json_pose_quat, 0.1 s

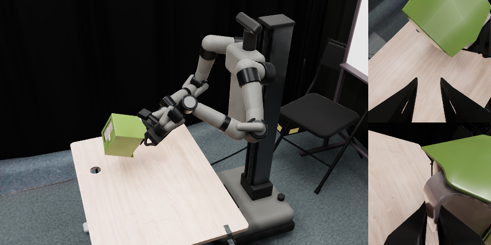R 527 55 142, 67 66 -35, 73 -48 48, 13. L 519 194 241, 38 -47 -80, -77 -63 0, 39. Camera 846 1495 1245, -28 -77 -56, -94 34 0
{"right": {"position": [0.527, 0.055, 0.142], "rotation": [0.067, -0.648, -0.504, -0.567], "gripper": 0.013}, "left": {"position": [0.519, 0.194, 0.241], "rotation": [0.136, 0.856, -0.407, 0.289], "gripper": 0.039}}

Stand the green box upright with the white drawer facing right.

{"right": {"position": [0.547, 0.035, 0.142], "rotation": [-0.036, -0.570, -0.581, -0.580], "gripper": 0.000}, "left": {"gripper": 0.040}}
